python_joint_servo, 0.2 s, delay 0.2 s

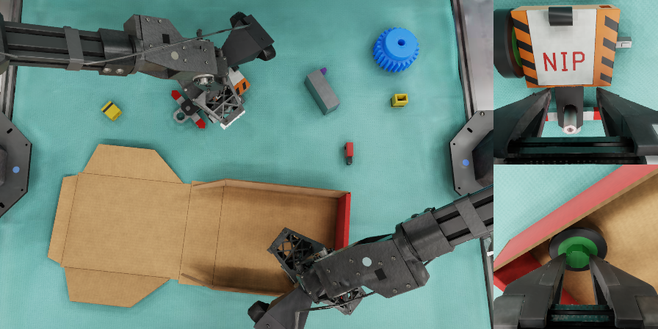R joints 26 21 17 0 52 -24, -173 -107 33, 0 0 -100, 64 77 0, 21. L joints 14 24 11 11 55 -33, 134 67 36, 16 4 -99, -75 -65 -15, 45. Camera -160 13 786, 22 -2 -98, -1 -100 2
right.servo_j([0.447, 0.364, 0.291, 0.008, 0.910, -0.427])
right.gripper.move(0.021)
left.servo_j([0.239, 0.416, 0.197, 0.198, 0.963, -0.579])
left.gripper.move(0.045)

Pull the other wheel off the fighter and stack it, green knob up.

right.servo_j([0.449, 0.365, 0.300, 0.009, 0.911, -0.425])
right.gripper.move(0.000)
left.servo_j([0.248, 0.436, 0.221, 0.205, 0.932, -0.591])
left.gripper.move(0.044)
